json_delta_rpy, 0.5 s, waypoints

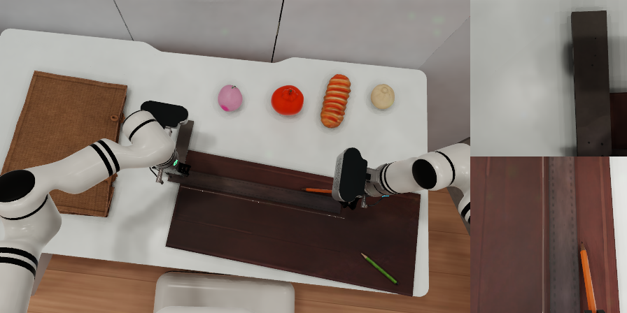R 341 -243 76, 2 20 -98, 100 -9 0, 7. L 358 158 23, 1 0 -100, -8 -100 -1, 32. Camera 177 -14 971, 24 3 -97, 11 -99 0

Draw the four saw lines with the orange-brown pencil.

{"right": {"position": {"x": 14.7, "y": 167.1, "z": -1.1}, "rotation": {"roll": 0.4, "pitch": -0.2, "yaw": 1.7}, "grip": 0.00}, "left": {"position": {"x": -0.1, "y": 0.1, "z": 0.0}, "grip": 0.00}}
